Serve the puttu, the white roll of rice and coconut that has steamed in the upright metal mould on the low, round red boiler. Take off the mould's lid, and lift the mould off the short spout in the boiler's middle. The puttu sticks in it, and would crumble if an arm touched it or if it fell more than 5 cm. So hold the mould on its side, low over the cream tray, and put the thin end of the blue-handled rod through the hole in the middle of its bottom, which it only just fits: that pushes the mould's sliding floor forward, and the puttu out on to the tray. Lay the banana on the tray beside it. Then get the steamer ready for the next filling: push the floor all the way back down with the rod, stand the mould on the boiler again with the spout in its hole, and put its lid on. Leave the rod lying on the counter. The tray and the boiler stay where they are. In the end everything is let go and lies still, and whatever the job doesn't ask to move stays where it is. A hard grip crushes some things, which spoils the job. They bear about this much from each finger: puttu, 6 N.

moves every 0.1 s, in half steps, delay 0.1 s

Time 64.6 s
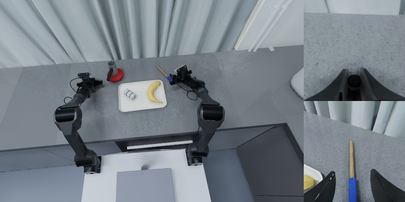C560 R531704424449541575582498557042 L394719425488552585599501513015

L549362514512510503490
L553358516512512503490
L571380519506516500490
L587402523502520500490
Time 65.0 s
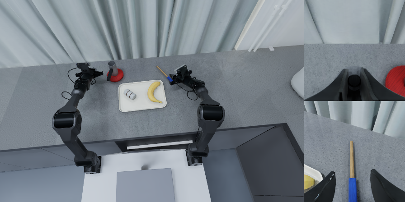C560 R531704424449541575582498557042 L402696429492546588600501508015

L591448523496520500490
L583482522492518499490
L549508516492510499490
L521518510494504500490
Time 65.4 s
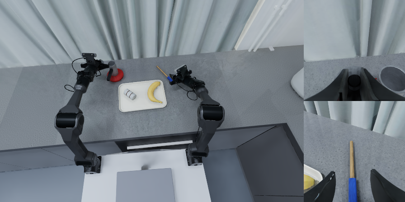C560 R531704424449541575582498557042 L416685432502546589600501497015

L504514506
L500506506
L500504504
L500504504
